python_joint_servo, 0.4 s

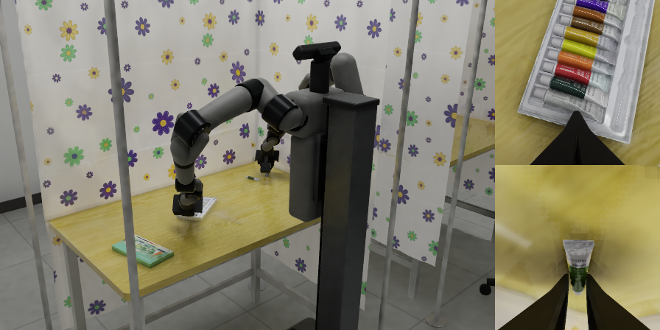R joints -67 22 -105 -48 -17 -3 -37, 523 -264 16, 24 -25 -94, 72 70 -1, 15. L joints -29 80 -71 -110 46 1 -4, 346 260 25, 51 -39 -76, -62 -78 -2, 0. Camera -1088 1146 823, 73 -59 -34, -63 -78 0
right.servo_j([-1.177, 0.376, -1.833, -0.838, -0.304, -0.060, -0.654])
right.gripper.move(0.015)
left.servo_j([-0.511, 1.398, -1.232, -1.916, 0.807, 0.015, -0.062])
left.gripper.move(0.000)

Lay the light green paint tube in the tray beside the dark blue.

right.servo_j([-1.167, 0.368, -1.828, -0.821, -0.312, -0.055, -0.644])
right.gripper.move(0.003)
left.servo_j([-0.508, 1.399, -1.235, -1.916, 0.811, 0.022, -0.066])
